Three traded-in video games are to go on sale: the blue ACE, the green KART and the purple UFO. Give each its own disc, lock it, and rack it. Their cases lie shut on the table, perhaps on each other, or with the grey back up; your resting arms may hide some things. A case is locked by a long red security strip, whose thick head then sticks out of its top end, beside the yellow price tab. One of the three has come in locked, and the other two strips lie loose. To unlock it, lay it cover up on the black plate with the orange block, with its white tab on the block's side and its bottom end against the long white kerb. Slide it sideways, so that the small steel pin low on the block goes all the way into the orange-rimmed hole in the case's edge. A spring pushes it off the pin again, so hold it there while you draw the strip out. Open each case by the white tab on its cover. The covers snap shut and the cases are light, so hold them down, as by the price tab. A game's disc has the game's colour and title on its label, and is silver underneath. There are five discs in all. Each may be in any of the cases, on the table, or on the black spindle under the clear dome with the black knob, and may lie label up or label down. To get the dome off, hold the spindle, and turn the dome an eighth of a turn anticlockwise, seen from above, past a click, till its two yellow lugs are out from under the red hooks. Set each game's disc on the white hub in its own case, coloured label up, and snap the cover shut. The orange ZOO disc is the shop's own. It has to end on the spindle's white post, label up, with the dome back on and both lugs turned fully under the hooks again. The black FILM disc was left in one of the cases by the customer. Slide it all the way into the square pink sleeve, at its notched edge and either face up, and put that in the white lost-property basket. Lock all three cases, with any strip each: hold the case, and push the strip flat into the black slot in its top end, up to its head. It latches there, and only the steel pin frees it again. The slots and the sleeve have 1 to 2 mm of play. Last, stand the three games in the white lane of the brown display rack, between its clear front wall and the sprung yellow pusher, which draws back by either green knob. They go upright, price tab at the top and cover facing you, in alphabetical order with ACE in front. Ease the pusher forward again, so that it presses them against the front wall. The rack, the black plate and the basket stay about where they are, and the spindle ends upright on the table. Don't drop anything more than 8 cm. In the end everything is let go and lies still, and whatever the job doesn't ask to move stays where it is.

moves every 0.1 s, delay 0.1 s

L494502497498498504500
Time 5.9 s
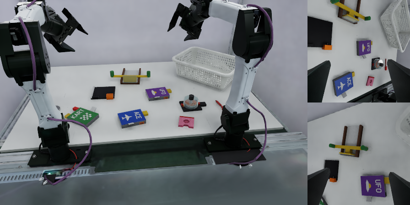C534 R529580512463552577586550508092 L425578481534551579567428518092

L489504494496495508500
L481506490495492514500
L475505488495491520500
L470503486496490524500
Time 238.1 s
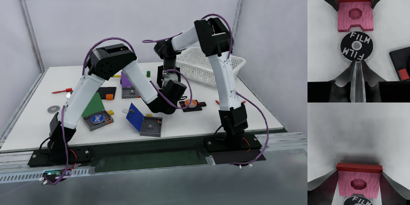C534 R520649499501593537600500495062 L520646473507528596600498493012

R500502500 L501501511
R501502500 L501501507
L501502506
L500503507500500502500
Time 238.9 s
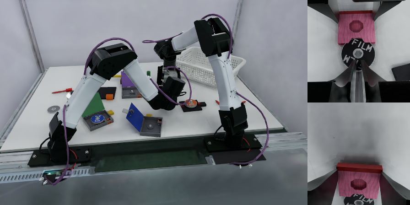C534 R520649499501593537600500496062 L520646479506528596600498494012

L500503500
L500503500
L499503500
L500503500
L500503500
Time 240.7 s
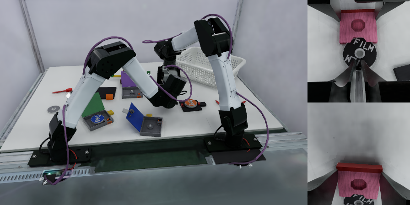C534 R520650499501593537600500496062 L519646478505532595600499495012

L501496482496502501500
L501495485497502501500
L501498487498502501500
L501501488
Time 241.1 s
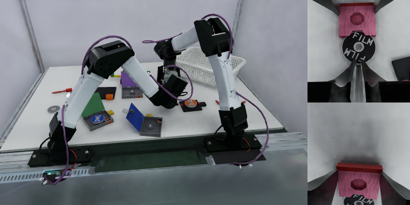C534 R520650499501593537600500496062 L519646476505534594600499495012

L501501489
L500502491
L499504493
L499506493
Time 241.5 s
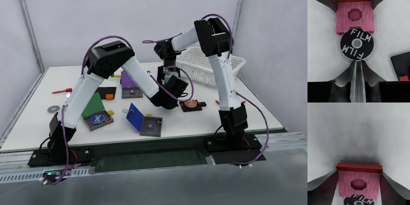C534 R520650499501593537600500496062 L520647475506535593600500493012

L499506493
L499504494
L499504494
L498504493
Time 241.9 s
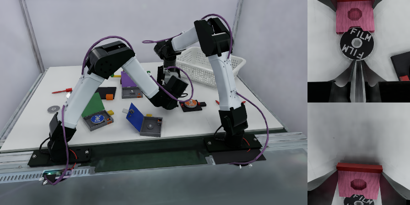C534 R520650499501593537600500496062 L520647475506535593600499493012

L499504493
L499504493
L499505494
L499504494
L499504494
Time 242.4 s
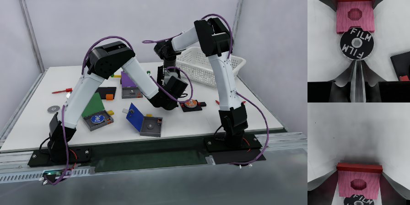C534 R520650499501593537600500496062 L520647474507535594600498494012

L498504495
L498504497
L498504498498501502500
L498504498498501502500
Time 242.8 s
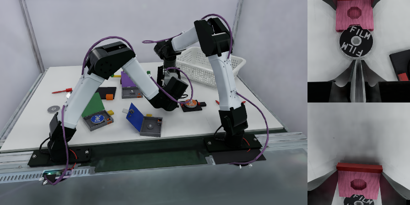C534 R520650499501593537600500496062 L520647474506534594600497494012

L498504498498501502500
L497504498498501502500
L497504498498500502500
L497503499
L498503499
L498503499
L498503499
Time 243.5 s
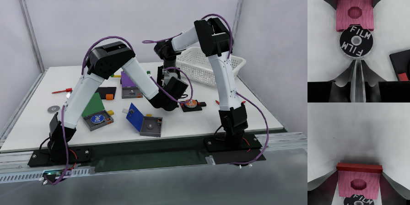C534 R520650499501593537600500496062 L520647473506534594600496495012

L498503499
L498502499
L498502500
L499502500
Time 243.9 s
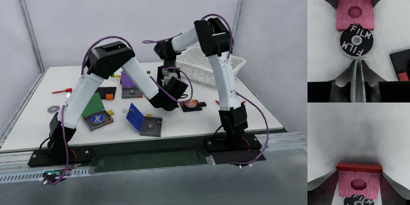C534 R520650499501593537600500496062 L520647473506535594600497495012

L499502500
L499502500
L499502500
L499502500
R500500497 L499502500
R499500494 L499502500
R500500490 L499502500
R501500485 L499502500
R501500480 L499502500
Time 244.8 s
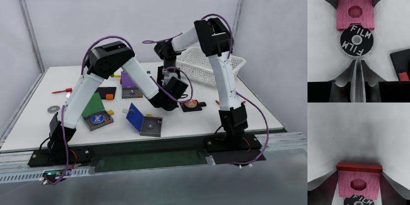C534 R520650499501593538600501495062 L520647473506535594600497495012

R502500477 L499502500
R501501473497500499490 L499502500
R500501472496500500490 L499502500
R498501470495500500490 L499502500
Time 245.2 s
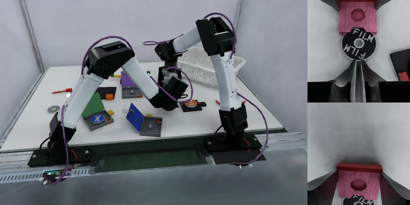C534 R522649496502591541600500494062 L520647473506535594600497495012

R497501469495500501490 L499502500
R496501470495499501490 L499502500
R495500470495499501490 L499502500
R495500473495498501490 L499502500
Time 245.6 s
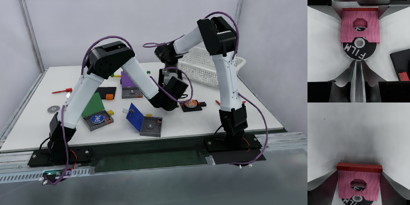C534 R522650492503591541600499493062 L520647473506535594600497495012

R495500475495498502490 L499502500
R495500475495498502490 L499502500
R495500473495498501490 L499502500
R495500473494498501490 L499502500
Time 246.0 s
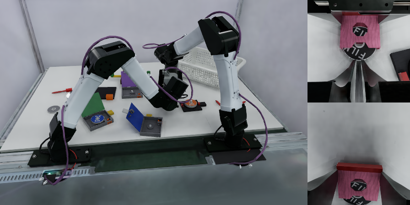C534 R522650490503591542600500493062 L520647473506535594600497495012

R495500474493498501490 L499502500
R495500475493497501490 L499502501
R495500476493497502490 L499502501
R495500476493497502490 L499502500
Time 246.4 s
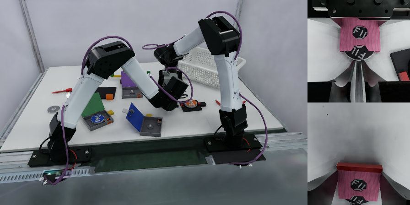C534 R522650489504591542600500492062 L520647473506535593600497494012

R495500477493497502490 L499502501
R495500477493497501490 L499502501
R495500478493497501490 L499502501
R496500479493497501490 L499502501
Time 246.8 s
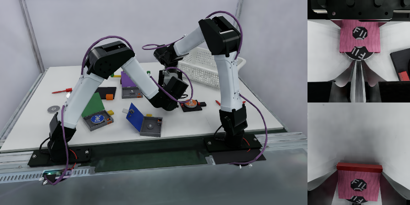C534 R522650488504590543600500492062 L520647473506535593600498494012

R497500481493497501490 L499502502
R497500483494497501490 L499502503
R498500485494498501490 L499502504
R498500488495498501490 L499502506
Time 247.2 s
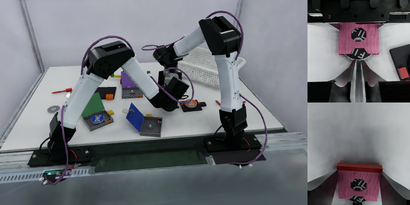C534 R521650485503592540600499494062 L520647472506536593600499494012

L499502506
L499502507
L499502507
L499502507
L499502507
L499502507
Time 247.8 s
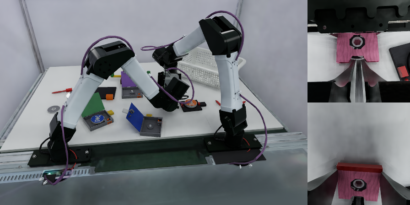C534 R520650483502592538600500495062 L520647471506536593600500493012

L499502507
L499502506
R500499500 L499502504500500499500
R500499499 L498502501500500500500
L497498496
R500499498 L496494490500499501500
R502497501499500500490 L495488485
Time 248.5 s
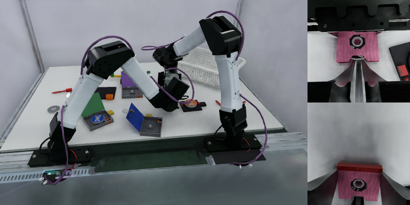C534 R520650482501593536600500495062 L520647470507536593600500493012

R504495507 L495481484
R505487513503502499490 L498477488
R504479517505502498490 L501473495503498496500
R504466523507502499490 L504474502504497493500
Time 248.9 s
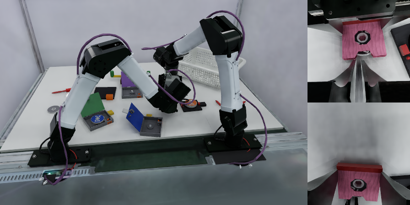C534 R521650476501596527600500497062 L518647464506541591599506490012

R503454528510501499490 L505474508506497491500
R507447532512500500490 L506474511506496490500
R512441538514499502490 L507474511507496490500
R513446540516499502490 L507474511507496490500
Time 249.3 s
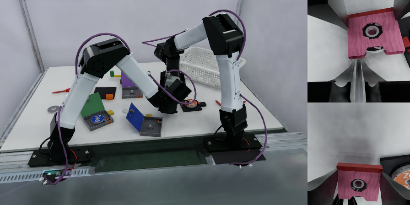C534 R524643474504598519600496497062 L518647462506542590599508489012

R518449545517499502490 L507474511507496490500
R521453547517499502490 L507475511507496490500
R522455549517498502490 L507475511506496490500
R527455553518499502490 L507476510506496491500
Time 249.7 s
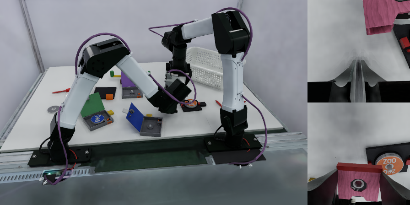C534 R531632477502598518600498497062 L518647462506542591599508490012

R530456554519498502490 L507479509506497491500
R531458553520498501490 L508484507505498493500
R534461554520498500490 L507490506503499494500
R536462555520498500490 L505495503501500497500
